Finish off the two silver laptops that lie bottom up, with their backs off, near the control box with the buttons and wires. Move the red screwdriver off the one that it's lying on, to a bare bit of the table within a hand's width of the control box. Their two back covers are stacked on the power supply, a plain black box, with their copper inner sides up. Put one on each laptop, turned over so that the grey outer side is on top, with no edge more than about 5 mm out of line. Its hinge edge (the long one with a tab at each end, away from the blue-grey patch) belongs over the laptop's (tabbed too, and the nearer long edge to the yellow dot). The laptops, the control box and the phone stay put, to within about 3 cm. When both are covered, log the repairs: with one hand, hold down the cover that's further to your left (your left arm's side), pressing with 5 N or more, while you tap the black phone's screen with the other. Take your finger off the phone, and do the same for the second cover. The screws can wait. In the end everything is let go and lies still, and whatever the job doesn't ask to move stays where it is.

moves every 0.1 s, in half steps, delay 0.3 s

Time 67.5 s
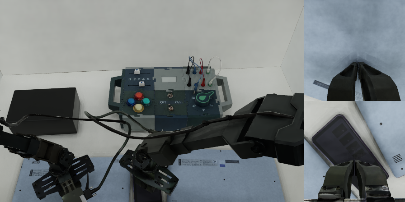C551 R501695332498600500416499554000 L449697332499600500414499449000

R508522497 L498510496
R508518497 L498510496
R508514497 L498510496
R508512497 L498510496
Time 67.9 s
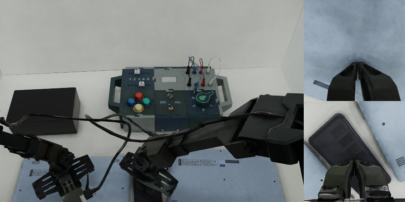C551 R501698332498600500416498554000 L449697332499600500414499449000

R508510497 L498510496
R508510497 L498510496
R508510497 L498510496
R508510497 L498510496
R506506498 L498510496
R506504498 L498510496
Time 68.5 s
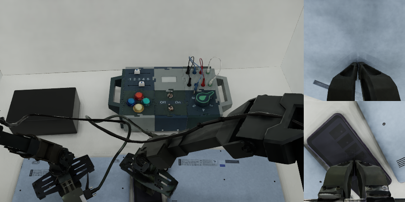C551 R501699332498600500416499554000 L449697332499600500414499449000

R506504498 L498510496
R506504498 L498510496
R506504498 L498510496
R506504498 L498510496
R506504498 L498510496
R504502500 L498510496
L498510496
L498510496
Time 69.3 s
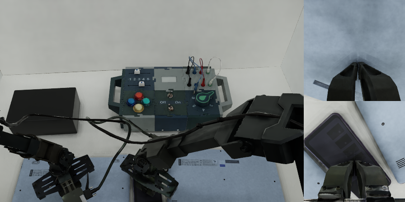C551 R502700331499600499416500554000 L449697332499600500414499449000

R500486502 L498514496
R502472502 L498516496
R500462502 L498518496
R496458504 L498520496
R496470504 L498522496
R496480504 L498524496
R496498504 L498524496
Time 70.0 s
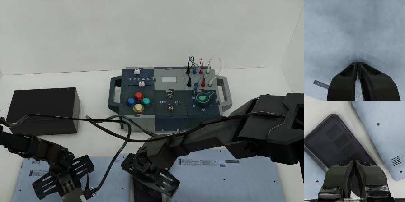C551 R503697331501600498416501554000 L449697332499600500414499449000

R494508504 L498524496
R496516502 L498524496
R498520500 L498524496
R500522502 L498524496
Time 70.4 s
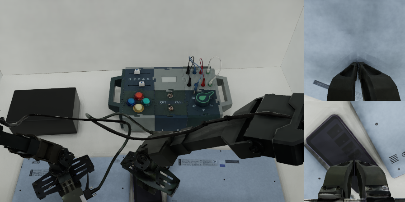C551 R503696331500600499416501555000 L449697332499600500414499449000

R500524500 L498524496
R500518502 L498524496
R500510502 L498524496
R500508502 L498524496
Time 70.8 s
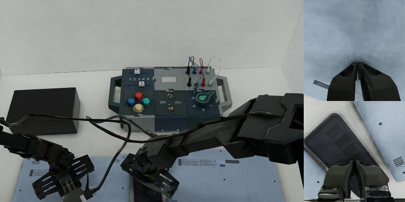C551 R502699331500600499416500555000 L449697332499600500414499449000

R500508502 L498524496
R500508502 L498524496
R500508502 L498524496
R500508502 L498524496
R500508502 L498524496
R500508502 L498524496
R500508502 L498524496
R500508502 L498524496
R500508502 L498524496
R500508502 L498524496
R500508502 L498524496
R500508502 L498524496
R500510502 L498524496
R500514502 L498524496
R500514502 L498524496
R500512502 L498524496
R500512502 L498524496
R500512502 L498524496
R500512502 L498524496
R500512502 L498524496
R500512502 L498524496
R500512502 L498524496
R500512502 L498524496
R500512502 L498524496
R500512502 L498524496
R500512502 L498524496
R500512502 L498524496
R500496502 L498524496
R500480502 L498524496
R500456502 L498524496
R498432502 L498524496
R513430511502506502500 L498508496
R533440516502512502500 L498492496
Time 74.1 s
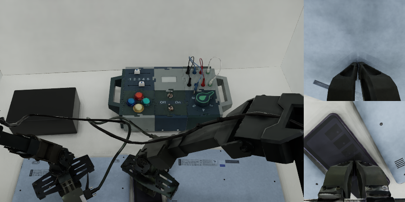C551 R503699331500600499416501555000 L449697332499600500414499449000

R570462529500524502500 L498468496
R596478536500530502500 L498446496
R616488539500536502500 L522442503502508500500
R622488540502540502500 L544448507502516500500
